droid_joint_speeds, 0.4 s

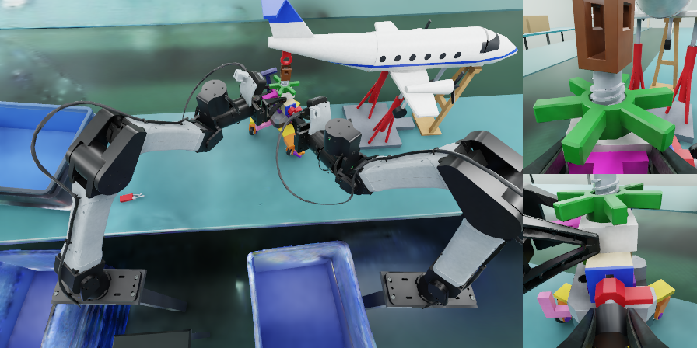R joints 42 107 49 48 14 5, 408 -91 150, 87 46 -17, 46 -89 -4, 20. L joints -37 132 86 47 24 0, 468 -37 179, 48 -88 1, -88 -48 -1, 48. Camera -85 -3 714, 49 1 -87, 1 -100 -1

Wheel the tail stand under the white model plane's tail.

[0.02, -0.01, -0.02, 0.01, 0.02, 0.00, 0.82, 0.01, 0.00, 0.00, 0.00, 0.00, 0.00, 0.53]
